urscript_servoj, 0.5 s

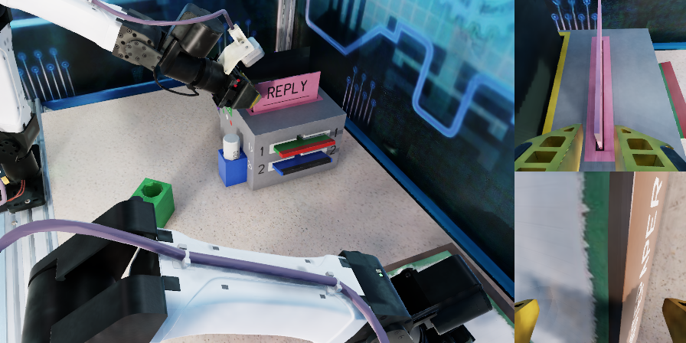R joints -10 110 82 -32 -4 83, 475 -370 93, 51 -1 -86, -86 2 -51, 91. L joints -23 96 70 -9 -18 -12, 468 162 190, 84 -2 -54, -2 -100 0, 21. Camera 160 -514 658, 32 67 -67, 91 -41 3
servoj([-0.1694, 1.9211, 1.4359, -0.5553, -0.0629, 1.4549]) # right
rq_move(6) # right
servoj([-0.4010, 1.6780, 1.2228, -0.1527, -0.3210, -0.2145]) # left
rq_move(198) # left

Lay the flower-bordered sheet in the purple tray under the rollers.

servoj([-0.1663, 1.9454, 1.3862, -0.4910, -0.0616, 1.4548]) # right
rq_move(4) # right
servoj([-0.5507, 1.4549, 1.1403, -0.2118, -0.4896, -0.0837]) # left
rq_move(192) # left
